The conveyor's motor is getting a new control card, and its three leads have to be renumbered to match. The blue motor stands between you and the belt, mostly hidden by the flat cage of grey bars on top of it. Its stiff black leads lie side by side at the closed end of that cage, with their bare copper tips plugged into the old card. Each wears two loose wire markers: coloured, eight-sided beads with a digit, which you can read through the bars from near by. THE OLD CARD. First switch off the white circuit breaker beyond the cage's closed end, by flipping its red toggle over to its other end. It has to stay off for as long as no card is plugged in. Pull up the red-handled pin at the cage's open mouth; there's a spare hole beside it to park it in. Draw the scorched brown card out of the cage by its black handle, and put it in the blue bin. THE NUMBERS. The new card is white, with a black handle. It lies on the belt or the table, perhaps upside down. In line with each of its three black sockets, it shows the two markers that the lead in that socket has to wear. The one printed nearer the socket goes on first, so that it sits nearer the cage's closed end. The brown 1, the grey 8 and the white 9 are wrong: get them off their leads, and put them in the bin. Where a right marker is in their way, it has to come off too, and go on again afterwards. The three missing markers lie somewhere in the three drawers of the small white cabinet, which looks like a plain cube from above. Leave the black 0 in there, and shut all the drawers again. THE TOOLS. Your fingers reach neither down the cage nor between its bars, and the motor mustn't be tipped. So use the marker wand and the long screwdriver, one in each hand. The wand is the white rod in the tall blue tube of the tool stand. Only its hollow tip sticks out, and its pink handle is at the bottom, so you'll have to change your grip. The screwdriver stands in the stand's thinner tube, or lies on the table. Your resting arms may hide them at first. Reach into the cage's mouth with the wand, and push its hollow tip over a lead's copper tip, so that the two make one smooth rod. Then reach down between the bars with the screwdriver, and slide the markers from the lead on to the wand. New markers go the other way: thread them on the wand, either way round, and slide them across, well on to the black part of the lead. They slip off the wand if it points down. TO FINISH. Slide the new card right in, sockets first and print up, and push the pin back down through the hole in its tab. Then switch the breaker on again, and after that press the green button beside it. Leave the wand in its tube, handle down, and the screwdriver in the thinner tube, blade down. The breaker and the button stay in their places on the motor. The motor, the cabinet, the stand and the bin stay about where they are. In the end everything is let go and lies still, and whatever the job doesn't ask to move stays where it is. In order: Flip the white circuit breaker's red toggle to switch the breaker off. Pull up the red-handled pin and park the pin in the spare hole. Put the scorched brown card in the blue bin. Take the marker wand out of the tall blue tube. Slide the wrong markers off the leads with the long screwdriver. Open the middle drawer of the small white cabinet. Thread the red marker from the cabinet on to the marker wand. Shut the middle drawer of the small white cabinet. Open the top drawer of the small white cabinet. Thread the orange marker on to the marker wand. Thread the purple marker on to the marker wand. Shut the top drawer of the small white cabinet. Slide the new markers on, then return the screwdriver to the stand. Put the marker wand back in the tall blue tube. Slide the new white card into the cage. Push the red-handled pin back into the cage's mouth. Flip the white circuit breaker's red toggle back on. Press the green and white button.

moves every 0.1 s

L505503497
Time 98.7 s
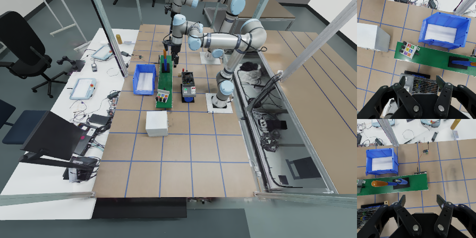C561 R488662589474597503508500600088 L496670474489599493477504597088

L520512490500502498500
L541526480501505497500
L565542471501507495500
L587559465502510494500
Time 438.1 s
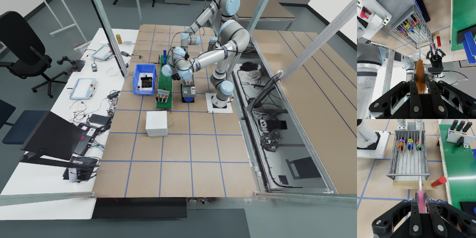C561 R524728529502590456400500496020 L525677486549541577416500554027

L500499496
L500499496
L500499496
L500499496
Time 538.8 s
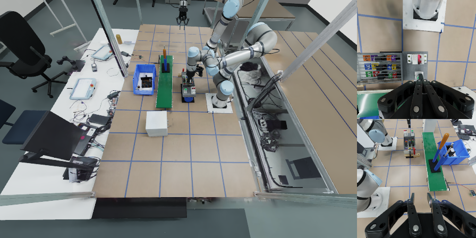C561 R518671621498588453400500504040 L532709454500600492504492400000

L489504497507500500500
L490505497506500500500
L490506497506500500500
L491507498505500500500
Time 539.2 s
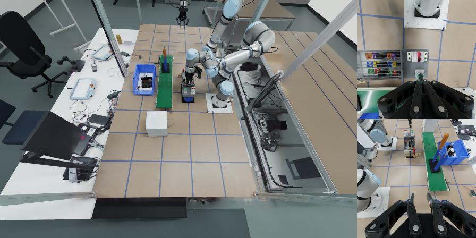C561 R518671621498588453400500504040 L529710453500600497504497400000

L492507498504500500500
L494507498
L495507498
L496507499
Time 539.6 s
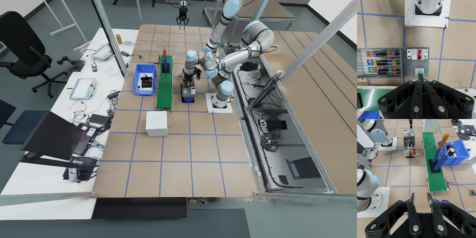C561 R518671621498588453400500504040 L528711453500600500504500400000

L497507499
L498507499
L498507499
L499506500
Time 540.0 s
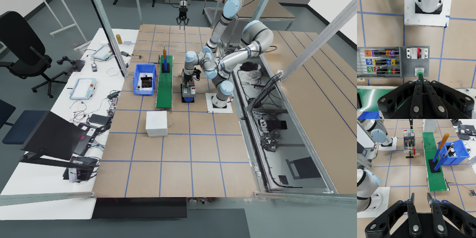C561 R518671621498588453400500504040 L527712452500600500504500400000

L499506500
L499505500
L499505500
L499505500
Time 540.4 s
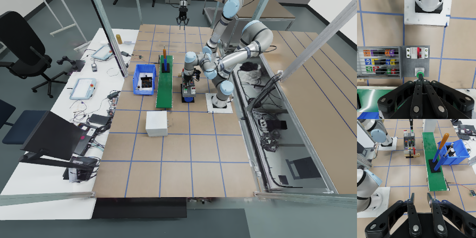C561 R518671621498588453400500504040 L527713452500600500504500400000

L499505500
L499505500
L499505500
L499505500
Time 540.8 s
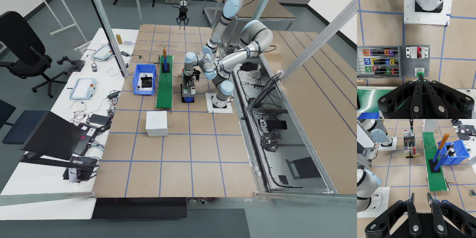C561 R518671621498588453400500504040 L526714452500600500504500400000

L499506500
L499505500
L500504500
L500503500
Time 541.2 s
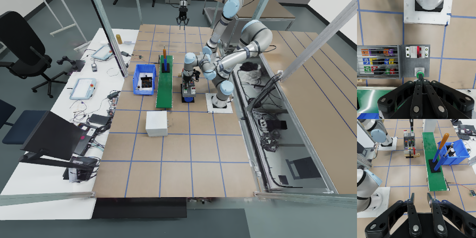C561 R518671621498588453400500504040 L526715452500600500504500400000

L500502500
L500502500
L500502500
L500503500
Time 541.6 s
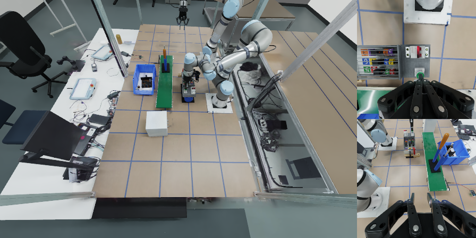C561 R518671621498588453400500504040 L526716452500600500504500400000

L500502500
L500503500
L500503500
L500502500
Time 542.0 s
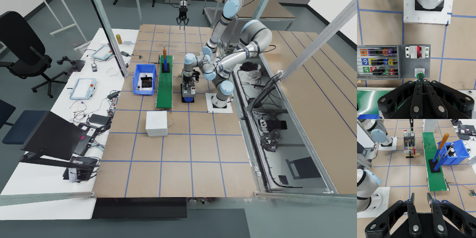C561 R518671621498588453400500504040 L526716452500600500504500400000

L500502500
L500503500
L500502500
L500503500
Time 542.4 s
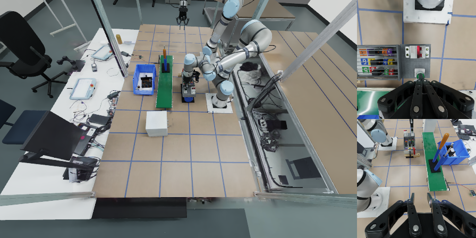C561 R518671621498588453400500504040 L526717452500600500504500400000

L500503500
L500502500
L500503500
L501503500
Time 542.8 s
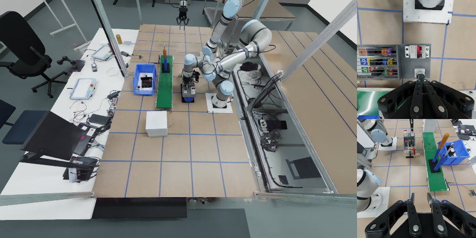C561 R518671621498588453400500504040 L526718452500600500504500400000

L500500500
hold
L500499500
L501498500
L501498500
L501498500
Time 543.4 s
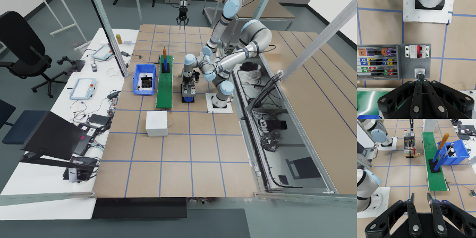C561 R518671621498588453400500504040 L526718452500600500504500400000

hold
hold
hold
L500487500500500501540
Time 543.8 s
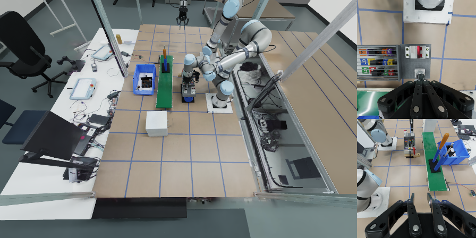C561 R518671621498588453400500504040 L526717452501600500504500400000

L500475500500500501540
L500457500500500501540
L500441500500500500540
L500429500500500500540
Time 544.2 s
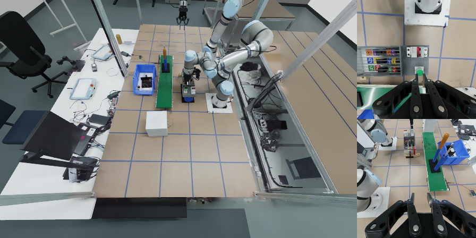C561 R518671621498588453400500504040 L526711452500600500504500400017

L501422500500500500533
L501439500500500500513
L501457500500500500510
L501476500500500500508
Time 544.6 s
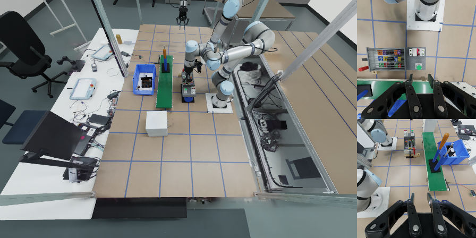C561 R518671621498588453400500504040 L526693452500600500504500400049

L500488500
L500495500
L500498500
hold
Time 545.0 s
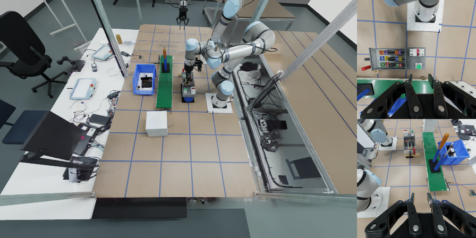C561 R518671621498588453400500504040 L526691452500600500504500400049

hold
hold
hold
hold
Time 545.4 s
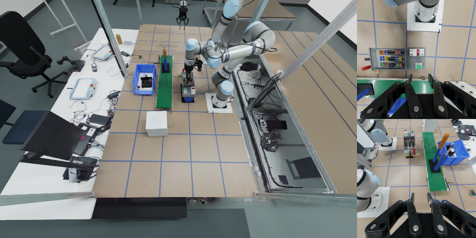C561 R518671621498588453400500504040 L526691452500600500504500400049

hold
hold
hold
hold
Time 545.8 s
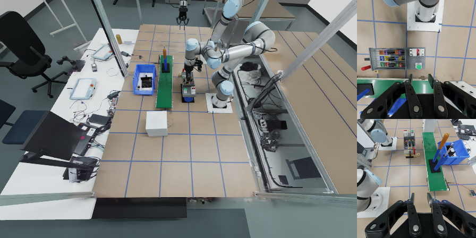C561 R518671621498588453400500504040 L526691452500600500504500400049

hold
hold
hold
hold
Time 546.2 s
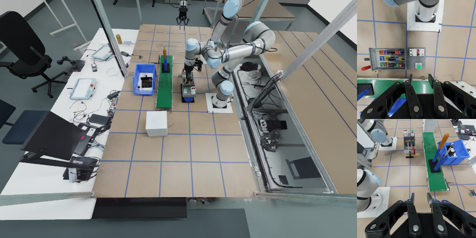C561 R518671621498588453400500504040 L526691452500600500504500400049

done
